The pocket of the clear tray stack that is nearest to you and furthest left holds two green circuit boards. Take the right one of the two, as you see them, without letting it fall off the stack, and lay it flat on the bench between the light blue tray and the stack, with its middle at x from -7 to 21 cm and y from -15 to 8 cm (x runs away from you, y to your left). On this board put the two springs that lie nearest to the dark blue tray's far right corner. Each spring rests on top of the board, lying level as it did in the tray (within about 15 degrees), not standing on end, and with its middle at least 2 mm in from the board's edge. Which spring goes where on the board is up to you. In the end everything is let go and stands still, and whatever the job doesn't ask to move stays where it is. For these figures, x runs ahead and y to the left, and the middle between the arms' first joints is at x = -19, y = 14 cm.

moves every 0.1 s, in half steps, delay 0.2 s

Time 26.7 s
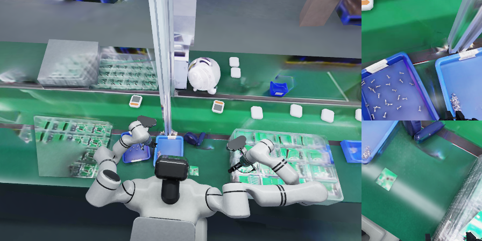C557 R575769353492599513586500551060e614690301 L469783388510597522594498466009e424732351

L683554426491562497500e589476529
L665560415494560501500e594472522
L637564417498554502500e593472512
L605564428503548506500e583474504
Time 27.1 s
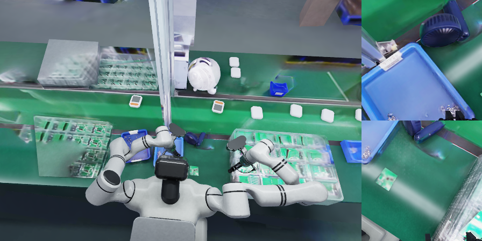C557 R575769353492599513586500551060e614690301 L504796375517598510571494430010e440728356

L575558446505538505500e574476497
L551544464505528503500e556482496
L530526481505516503500e534488495
L513508492502506502500e516496498
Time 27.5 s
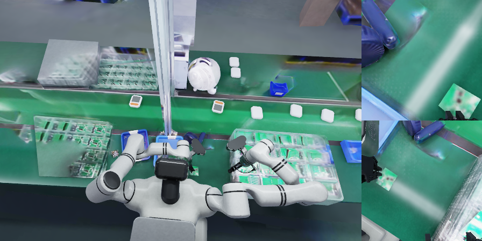C557 R575769353492599513586500551060e614690301 L520808364516598508549499413010e454723357

L505500495
hold
hold
hold
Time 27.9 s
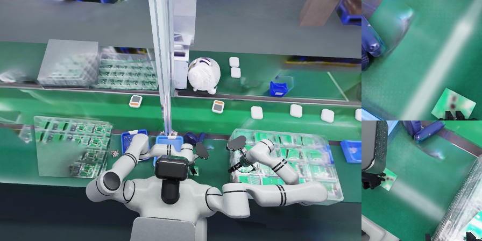C557 R575769353492599513586500551060e614690301 L522809363515599509547501412010e457722357

L502504498
L500506500
L500506500
L500508500e500480512
L500504500500500500512e502474516
L501496506500500498512
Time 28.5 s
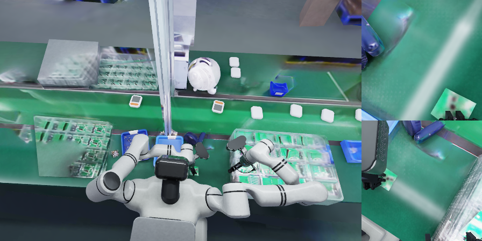C557 R575769353492599513586500551060e614690301 L522811362515599508547500412010e458722357

L501496504500500500509
L500498500
L500484500e500474514
L500472498e499464518
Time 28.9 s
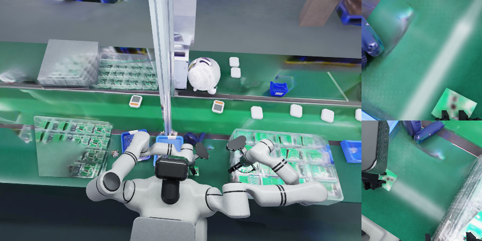C557 R575769353492599513586500551060e614690301 L522810363515599508547500412021e458718359

L465452521502494500500
L427442539500486500500
L409438552500482502500
L409438552500480502500
